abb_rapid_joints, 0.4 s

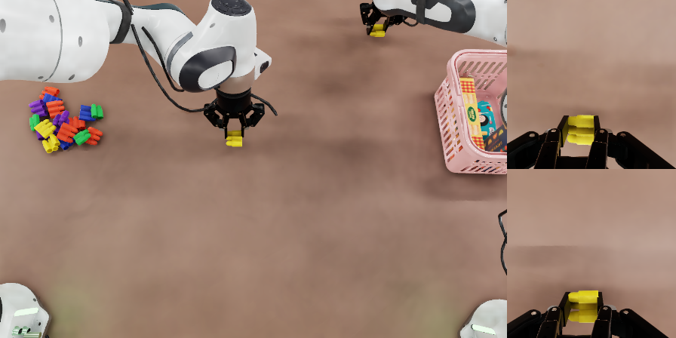R joints 8 64 11 -55 -12 123 18, 781 -319 36, 9 1 -100, 4 -100 -1, 36. L joints -30 40 -19 -96 8 127 -54, 441 60 47, -16 2 -99, 6 -100 -3, 36. Camera -2 0 892, 38 1 -93, 3 -100 0
T_ROB_R: MoveAbsJ [8.0,63.9,11.1,-55.1,-12.4,123.2,18.1], vmax, fine, tool0;
T_ROB_R: g_MoveTo 36.4;
T_ROB_L: MoveAbsJ [-29.7,40.3,-19.1,-96.3,8.5,126.9,-54.1], vmax, fine, tool0;
T_ROB_L: g_MoveTo 35.9;

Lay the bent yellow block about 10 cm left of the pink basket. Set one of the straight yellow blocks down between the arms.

T_ROB_R: MoveAbsJ [8.3,65.9,10.6,-53.6,-12.9,124.4,18.2], vmax, fine, tool0;
T_ROB_R: g_MoveTo 0.1;
T_ROB_L: MoveAbsJ [-29.4,44.1,-19.7,-94.3,8.3,129.0,-52.4], vmax, fine, tool0;
T_ROB_L: g_MoveTo 0.3;
